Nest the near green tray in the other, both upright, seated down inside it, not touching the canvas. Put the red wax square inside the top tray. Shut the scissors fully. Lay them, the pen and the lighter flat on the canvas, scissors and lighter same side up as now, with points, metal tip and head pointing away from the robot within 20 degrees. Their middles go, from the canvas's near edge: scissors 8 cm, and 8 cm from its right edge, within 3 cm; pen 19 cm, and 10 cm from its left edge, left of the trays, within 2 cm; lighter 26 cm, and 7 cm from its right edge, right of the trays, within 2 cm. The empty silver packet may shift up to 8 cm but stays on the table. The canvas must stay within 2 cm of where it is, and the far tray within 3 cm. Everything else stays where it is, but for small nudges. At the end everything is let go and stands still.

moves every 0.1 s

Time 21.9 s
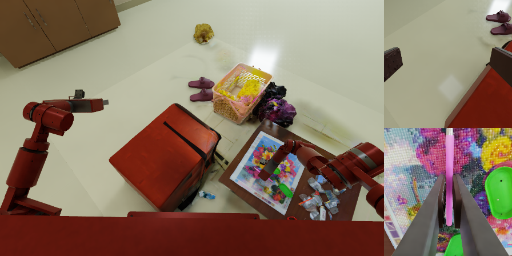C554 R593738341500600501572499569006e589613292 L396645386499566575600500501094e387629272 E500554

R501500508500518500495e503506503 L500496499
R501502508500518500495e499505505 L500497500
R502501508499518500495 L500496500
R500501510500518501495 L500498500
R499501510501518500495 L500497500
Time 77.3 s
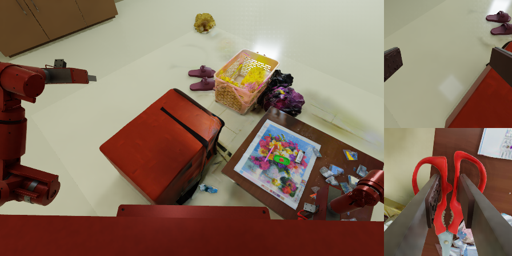C554 R608702283499600498546503589019e654607238 L394611388500566575600500501094e385613291 E500554

R494503511501483501490e494506508
R493503512501481501490e493507510
R492503513501479500490e492507511
R492503514501478500490e491508512
R491503515500477500490e491507513
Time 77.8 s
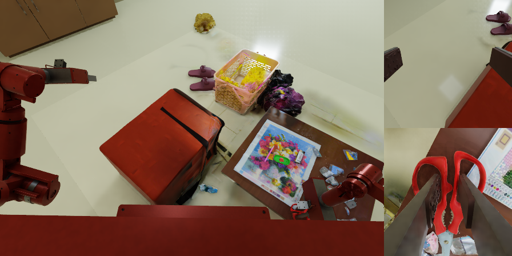C554 R605703290499600499508501600019e650610243 L394611388500566575600500501094e385613291 E500554

R491502515500476500490e491507513
R490502516501476501490e491507512
R491502514501476500490e491506511
R491502514501476500490e490506513
R490502514501477500490e491505513
